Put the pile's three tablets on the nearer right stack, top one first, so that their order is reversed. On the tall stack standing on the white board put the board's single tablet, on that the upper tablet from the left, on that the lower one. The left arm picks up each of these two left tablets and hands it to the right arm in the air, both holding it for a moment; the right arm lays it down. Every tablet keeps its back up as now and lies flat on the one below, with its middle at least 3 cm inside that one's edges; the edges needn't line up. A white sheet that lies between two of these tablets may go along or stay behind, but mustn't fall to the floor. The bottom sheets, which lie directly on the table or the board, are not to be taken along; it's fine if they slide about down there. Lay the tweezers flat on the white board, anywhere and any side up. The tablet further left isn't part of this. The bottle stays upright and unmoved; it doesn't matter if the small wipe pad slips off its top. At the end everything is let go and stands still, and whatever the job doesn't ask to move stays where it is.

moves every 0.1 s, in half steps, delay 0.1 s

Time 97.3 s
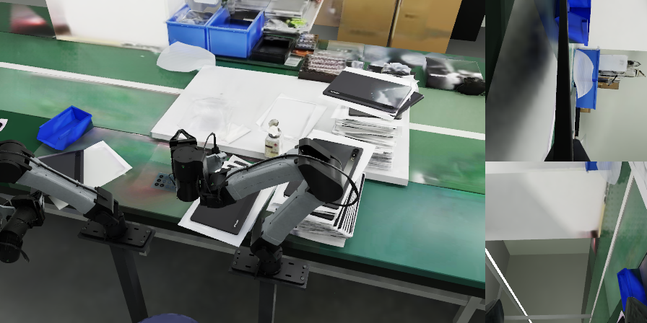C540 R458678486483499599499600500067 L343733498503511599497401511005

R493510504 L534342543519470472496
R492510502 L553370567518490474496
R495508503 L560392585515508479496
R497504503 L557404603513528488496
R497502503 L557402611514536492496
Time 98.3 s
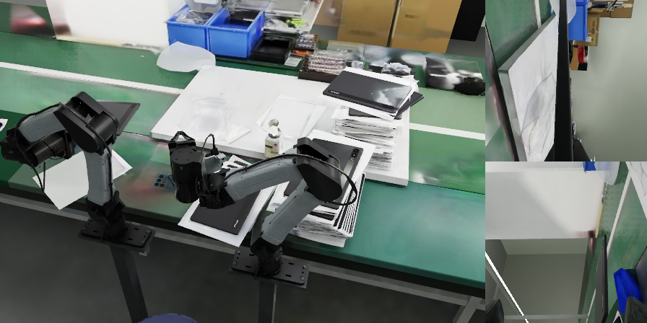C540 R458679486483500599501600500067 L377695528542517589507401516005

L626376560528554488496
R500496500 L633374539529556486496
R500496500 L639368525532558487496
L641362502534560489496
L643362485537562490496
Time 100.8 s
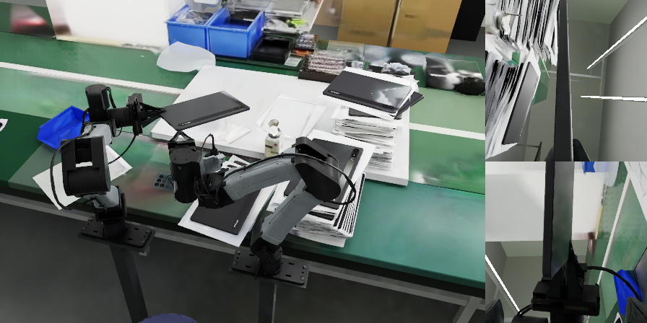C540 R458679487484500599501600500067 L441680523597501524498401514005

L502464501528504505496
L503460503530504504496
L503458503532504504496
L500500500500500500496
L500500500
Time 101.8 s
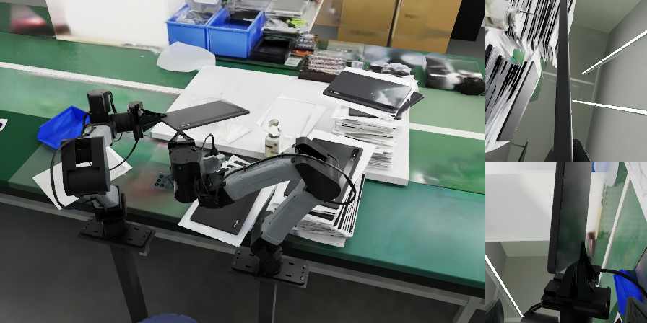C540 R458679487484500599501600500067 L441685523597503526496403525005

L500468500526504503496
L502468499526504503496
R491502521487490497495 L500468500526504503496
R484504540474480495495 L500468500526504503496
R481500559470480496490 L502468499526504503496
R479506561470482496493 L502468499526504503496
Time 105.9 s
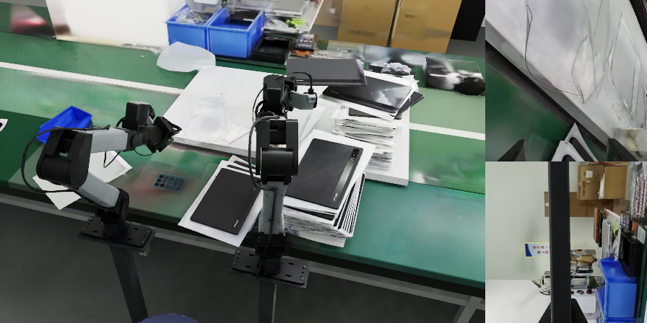C540 R544670554546495589504600504005 L444716541549551571565425509044

R658344441558526462495 L457546485526498628500
R607366444554518463495 L456520481532506626500
R559386451548510464495 L459500478535512623500
R510408466546500469495 L465496468536520621495
R480428479542492470495 L468498459533526617495
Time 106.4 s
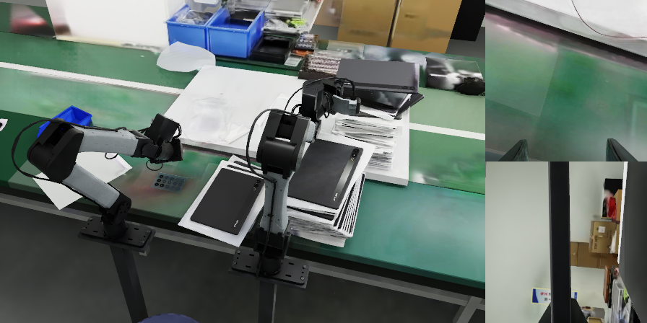C540 R576668548562486577512599508005 L443726532514565575599487492042

R473436478538492473495 L481498451531532610495
R475438478535494476495 L487502445530536604500
R482468486523494486495 L504502439530542596500
R486498495512494493495 L518498435530548587500
R490534501500494500495 L524500427529552579500
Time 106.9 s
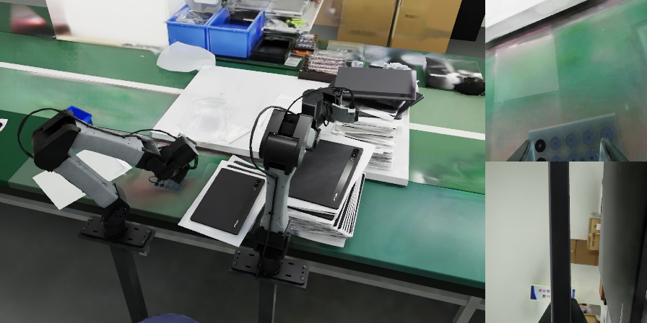C540 R576677548561487578512599507005 L446728518503557582581546465036

R493564504491496506495 L525502425528554575500
R492530500499496502518 L525500417534560574500
R491508498502496499518 L526496412539568570500
R491518498499496502537 L525484408546574564500
R493528498495498505524 L524478411551576559500
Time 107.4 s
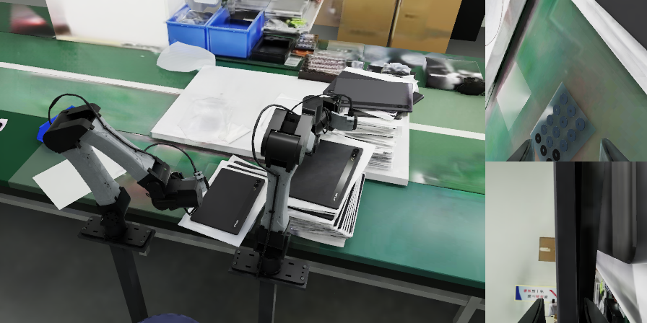C540 R576685549561494579508600501027 L453732498519550584529579446036

R479528475493498512513 L519476408555576550500
R462526450490500517500 L520476404556578541500
R448500435494498516500 L513482426549564528500
R441462433505496511500 L505488451543548520500
R460462453508498506500 L504498478529526507500
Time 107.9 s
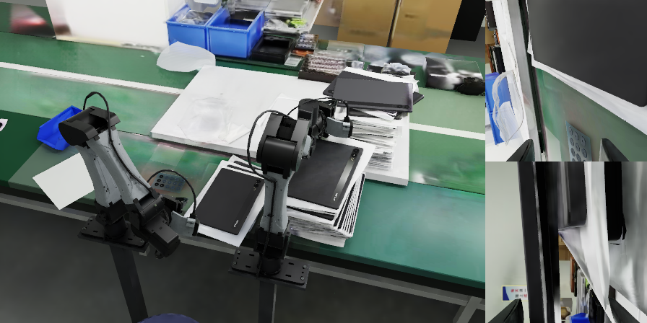C540 R570686542560502580502600496045 L456732477550539577476592469036

R478490473503500505500 L504508493518516499500
R492516492 L504506501511508495500
R496522501497498503500 L506500500509506494500
R494516502 L511490495508506492500
R494514502 L513486494509504494500
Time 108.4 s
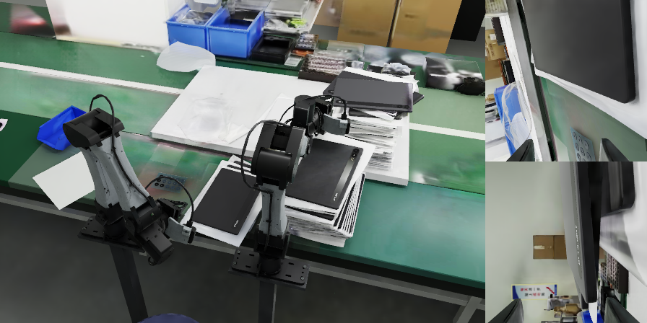C540 R568683539561501579501600498045 L455734477552538576473592473036

R494512502 L511486495509504494500
R494510500 L511486495509504494500
R494510500 L511486495509504494500
R494510500 L511488495509506494500
R494510500 L511488495509506494500
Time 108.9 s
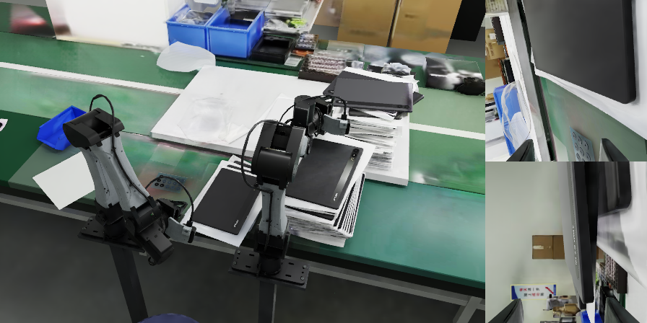C540 R568683539561501579501600498045 L455734477552538577474592472036

R494510500 L511488495509506495500
R496510499 L511488495509506495500
R496508501 L511488495509506494500
L511488495509506494500
R496498501 L511488495509506495500
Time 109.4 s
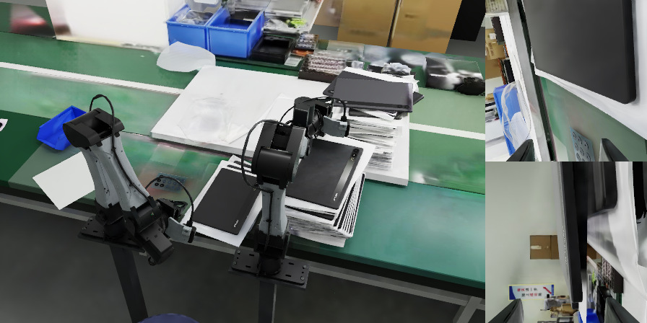C540 R568685539561502579501600496045 L455734477552538577474592472036

R496496501 L511488495509506495500
R496496501 L511488495509506495500
R496498501 L511488495509506495500
R498498499 L511488495509506494500
R496498501 L511488495507504496500
R496498501 L509492495505504497500
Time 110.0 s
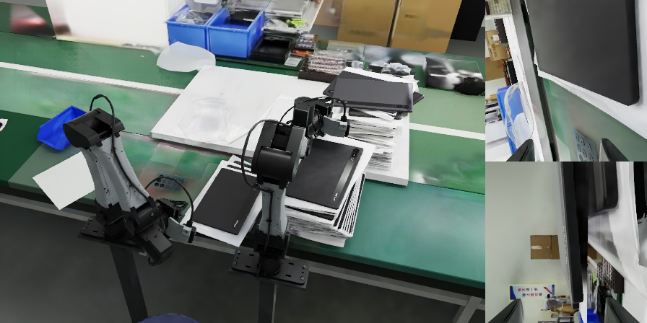C540 R568685539561502579501600497045 L455733476553536577474593474036

R496498501 L507492496505502497500
R496498501 L506494498
R496498501 L506494498
R498498501 L506494498
L506494498
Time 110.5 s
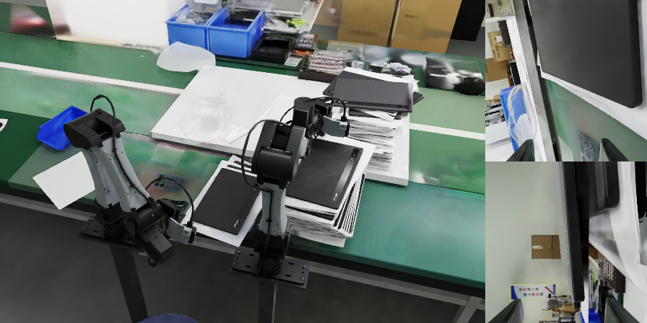C540 R568684539561501580501600497045 L456733476554535577474593475036

L504494499
L504494499
L504494499
L504496499
L504496499
L504496499
L503496497
L503496497
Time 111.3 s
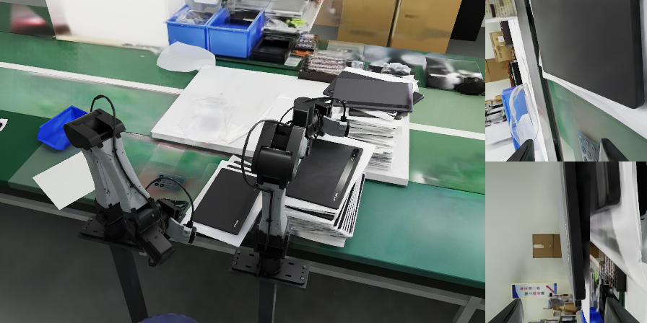C540 R567684539560501580501600498045 L456733476554534577474594476036

L505494488497502497500
L505486474491502496500
L506482467486502495500
L502488477489500497500
L494496493492498500500
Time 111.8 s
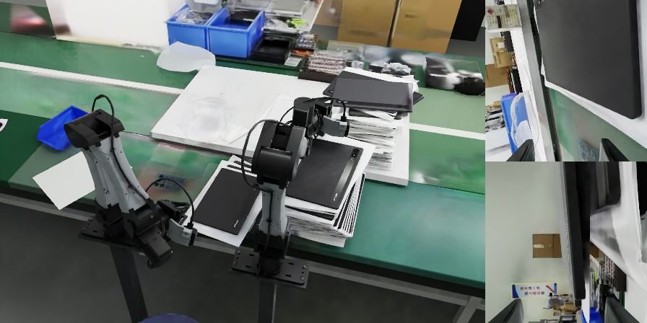C540 R567684539560501580501600498045 L458731472557535574477594474036

L490502503495496503500
L492504502
L494504502
L496504499
L496502499
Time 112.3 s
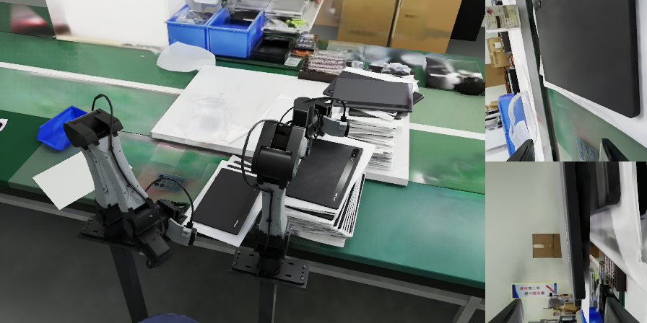C540 R567684539560501580501600498045 L458730472557536574476593473036

L496502499
L496502499
L498502499
L498502499
L498502499
L498502499
L498502499
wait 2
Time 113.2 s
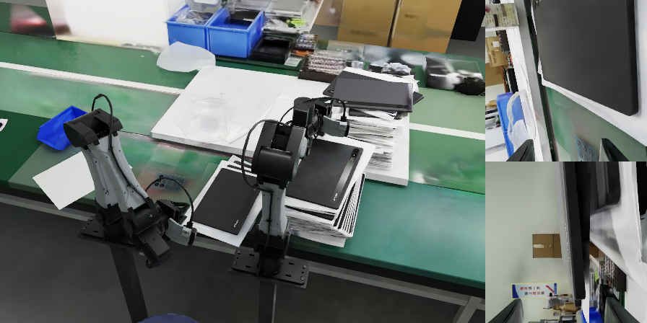C540 R567684539560501580501600498045 L457730472556537574476593472036

hold
hold
hold
R490466480492500502500 L504516499505500486500
R483430461484502502500 L508534500509500473500
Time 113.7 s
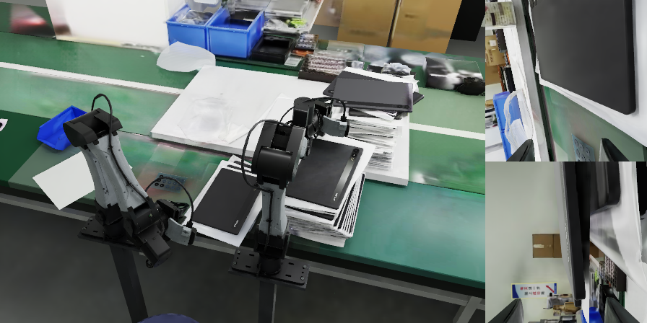C540 R567684539560502580501600497045 L457731472556538574476592470036

R486394448482502496500 L512546499515502469500
R492364448487502489500 L514546498516502467500
R509398456474502482500 L514544498515504469495
R526444464459502478500 L514544496515506471495
R552494470444506478500 L515540500521508480500
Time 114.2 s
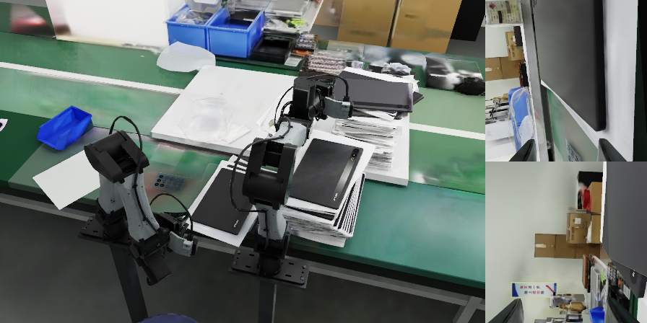C540 R566663532561502579505600493045 L458740472558524578485597481033

R566516474436506478500 L514532507526510489500
R568516467436506476500 L518524514519508493500
R567514463436504476500 L521516517509508495500
R559506451437502475500 L522508521505504495500
R558496445438502477500 L525502516503504495500
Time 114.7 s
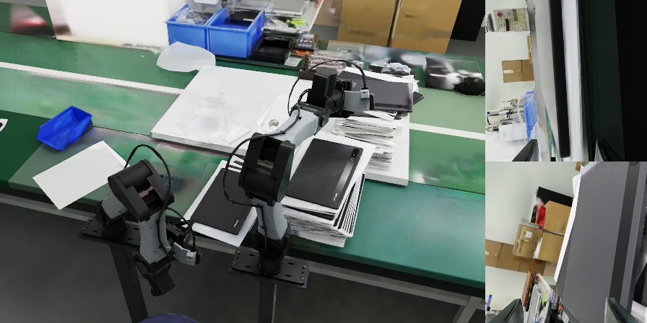C540 R581664525568520571516590460045 L460747473560514578491599490032

R554492438439500479500 L523496515505504497500
R551494435437498482500 L522492513505504497500
R546500425436496484500 L522490511507504496500
R543500422434494487500 L522488506507502496500
R537500415435492488500 L520492505505502497500
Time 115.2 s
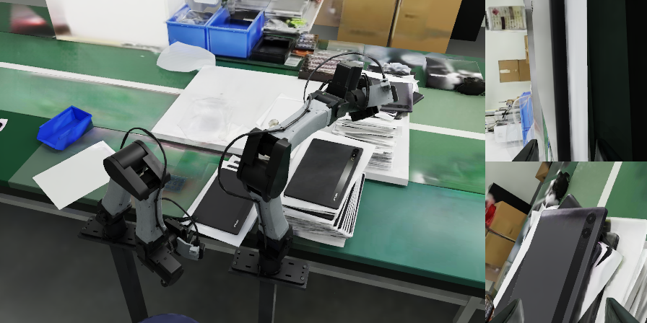C540 R593662512573534559523570432045 L462748477561515578491599488032

R533498413435492490500 L517496508504502499500
R522500405434490495500 L512494513
R515500403435488497500 L512492513
R508500397436484501500 L506498515504500501500
R500502392435482503500 L496502522508500506500
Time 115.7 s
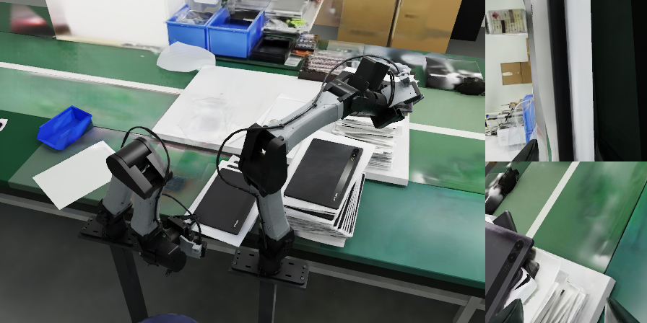C540 R603661494575549544526540412045 L464748479561514578489599490032

R488502392436480507500 L493502519508500506500
R479504390437478511500 L497500511
R479490390446484508500 L498490509502496499484
R485474388456490506500 L498484509501496498484
R482480426470492504500 L495482512504496499476
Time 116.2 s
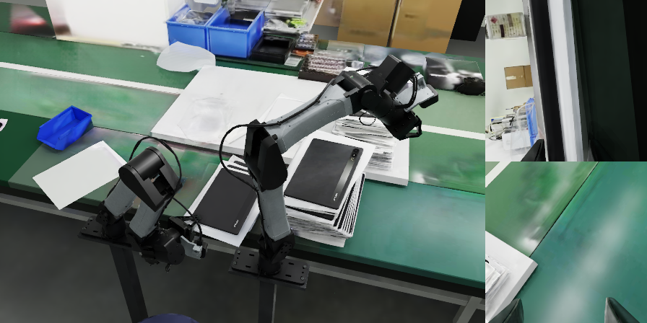C540 R605659472573563529530509405045 L465748480562514577487599493020

R480490464483490505500 L489486513504496501484
R477502492491490505500 L489486513505496505491
R479496497496494501500 L489484513506498507492
R483490498 L489480511503498503492
R485490498 L490482511502498501492
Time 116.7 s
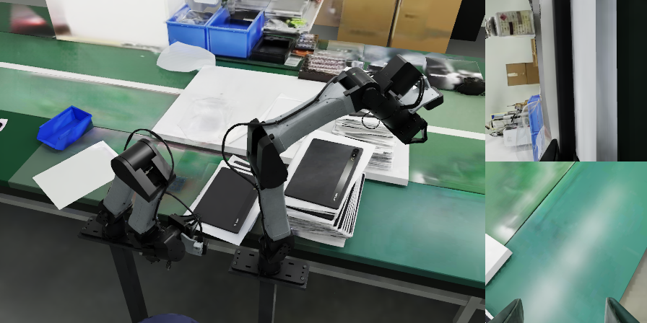C540 R604657465571566524531501405045 L465745480562512578490599492009

R486490495 L490488511
R486490495 L489494511503498505493
R486490495 L492500510503498505493
R484490496 L494502508503498505493
R484490496 L494504508
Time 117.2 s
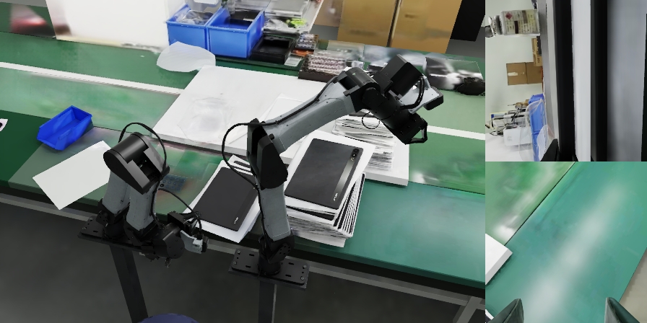C540 R604657465571566524532501405045 L465743480562512578491599492008

R486490495 L494504508
R486490495 L494504508
R487490497 L494504508
R487490497 L494504508
R487490497 L494504508
R486490495 L494504508
R487490497 L494504508
R487490497 L494504508
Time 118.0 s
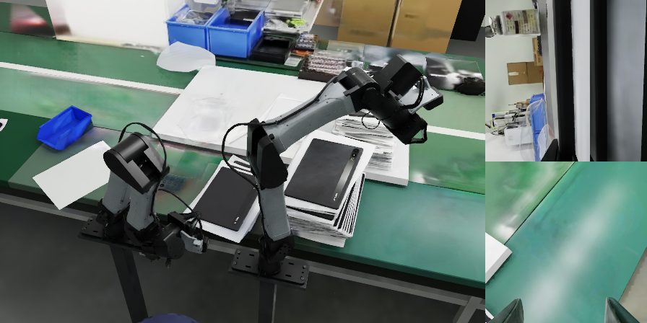C540 R604657464571566524532501405045 L465743480562512578491599492008

R486490495 L494502508
R486490495 L494502508
R486490495 L494504508
R487490497 L494504508
R487490497 L489462511508494498493
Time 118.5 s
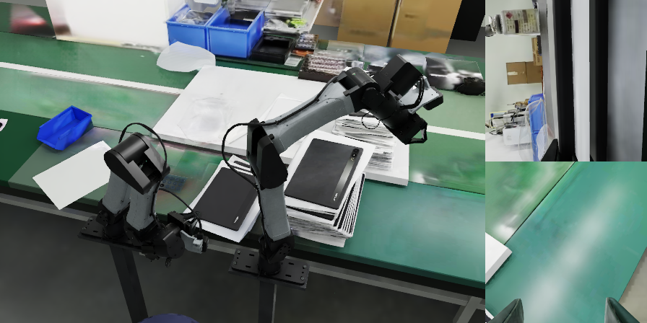C540 R604657464571566524532501405045 L465743480562512578492599492008

R489490497 L481422515514488490493
R491492498 L505388509517486493493
R491492498 L527374499519486503494
R491492498 L547352498513486494495
R493492498 L563324496500486477495
